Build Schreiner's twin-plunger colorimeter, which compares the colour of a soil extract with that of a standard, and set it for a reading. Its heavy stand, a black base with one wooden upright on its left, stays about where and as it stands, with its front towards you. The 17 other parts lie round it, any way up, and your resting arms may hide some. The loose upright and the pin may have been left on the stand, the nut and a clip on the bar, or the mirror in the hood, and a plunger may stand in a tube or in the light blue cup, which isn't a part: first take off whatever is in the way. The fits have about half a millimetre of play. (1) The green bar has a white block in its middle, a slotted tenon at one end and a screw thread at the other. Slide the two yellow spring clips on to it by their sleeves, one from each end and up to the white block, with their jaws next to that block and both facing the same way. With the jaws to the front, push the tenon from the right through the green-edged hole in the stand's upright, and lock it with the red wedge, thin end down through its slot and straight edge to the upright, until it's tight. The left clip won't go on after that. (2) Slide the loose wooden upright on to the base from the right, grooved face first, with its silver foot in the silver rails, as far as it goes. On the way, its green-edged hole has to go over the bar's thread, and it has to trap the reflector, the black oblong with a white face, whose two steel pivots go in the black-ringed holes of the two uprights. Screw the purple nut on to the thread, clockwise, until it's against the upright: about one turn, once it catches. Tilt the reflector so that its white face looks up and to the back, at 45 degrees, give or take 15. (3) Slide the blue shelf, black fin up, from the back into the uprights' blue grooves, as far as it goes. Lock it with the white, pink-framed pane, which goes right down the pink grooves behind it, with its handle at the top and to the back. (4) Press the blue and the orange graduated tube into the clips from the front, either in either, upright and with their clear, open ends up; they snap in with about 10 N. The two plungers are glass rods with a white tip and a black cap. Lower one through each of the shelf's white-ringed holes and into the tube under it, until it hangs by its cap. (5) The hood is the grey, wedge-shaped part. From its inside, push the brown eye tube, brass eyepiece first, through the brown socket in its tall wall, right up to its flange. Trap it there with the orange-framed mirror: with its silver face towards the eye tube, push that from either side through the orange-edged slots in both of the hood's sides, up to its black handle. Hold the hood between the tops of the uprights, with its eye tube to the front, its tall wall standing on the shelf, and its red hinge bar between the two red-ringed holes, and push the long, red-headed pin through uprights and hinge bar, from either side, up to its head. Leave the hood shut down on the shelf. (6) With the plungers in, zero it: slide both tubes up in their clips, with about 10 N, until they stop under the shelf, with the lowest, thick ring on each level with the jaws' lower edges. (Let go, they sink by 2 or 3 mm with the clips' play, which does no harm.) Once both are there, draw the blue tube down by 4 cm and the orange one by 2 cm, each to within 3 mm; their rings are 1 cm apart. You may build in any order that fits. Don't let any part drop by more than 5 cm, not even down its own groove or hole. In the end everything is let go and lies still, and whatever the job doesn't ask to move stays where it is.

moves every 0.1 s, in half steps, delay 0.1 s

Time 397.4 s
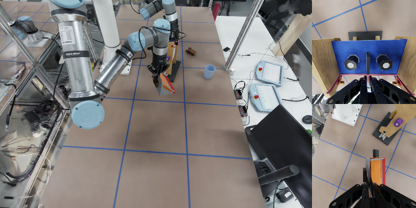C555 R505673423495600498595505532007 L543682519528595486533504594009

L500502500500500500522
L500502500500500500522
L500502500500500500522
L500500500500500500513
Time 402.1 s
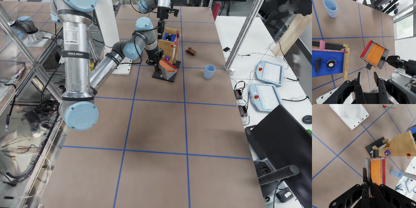C555 R506673449522595520572470562007 L509655492487586451475449418046

L464556452479580468500
L470566451483558474500
L476566456490536485500
L480560460494522491500
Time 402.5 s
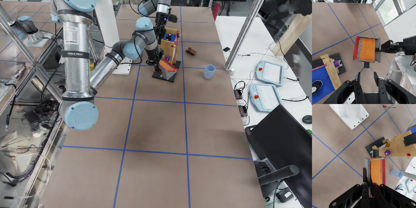C555 R506673449522595520572470562007 L504661486482584448441448438046

L486544471496512495500
L490526480497506497500
L495514487
L497506493
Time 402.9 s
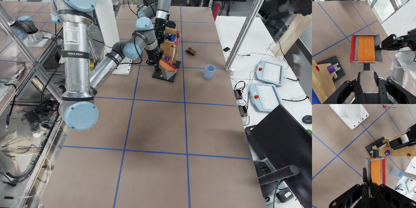C555 R506673449522595520572470562007 L503667483481583448436449443046

L499502496
hold
hold
hold
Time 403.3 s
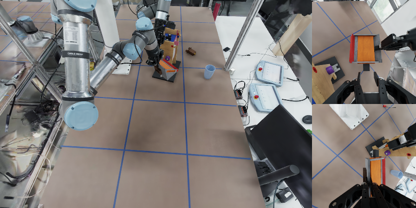C555 R506673449522595520572470562007 L502668482481583447435449443046

hold
L497512493
L496524484503500501500
L491542471
L487556462
L487556460
L487554462
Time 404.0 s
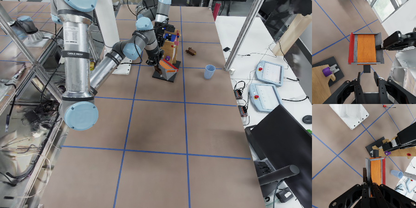C555 R506673449522595520572470562007 L502672480480583448435449443046

L489546466
L489540472
L492526480
L495516487
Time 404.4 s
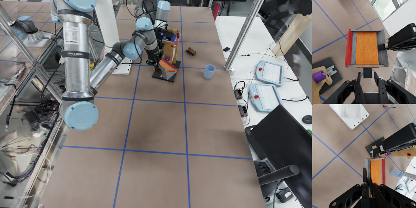C555 R506673449522595520572470562007 L500679476480583448435449443046

L497508493
L498502494
hold
hold
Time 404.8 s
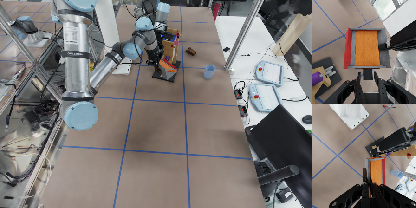C555 R506673449522595520572470562007 L500681474480583448435449443046

hold
hold
hold
hold
L501500502500500500460
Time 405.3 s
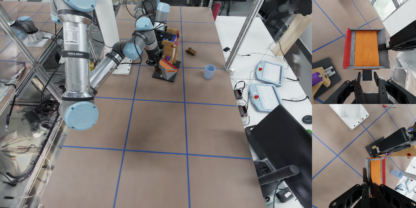C555 R506673449522595520572470562007 L500680474480583448436449443046

L501500502500500500460
L501500502500500500460
hold
L501500502500500500468
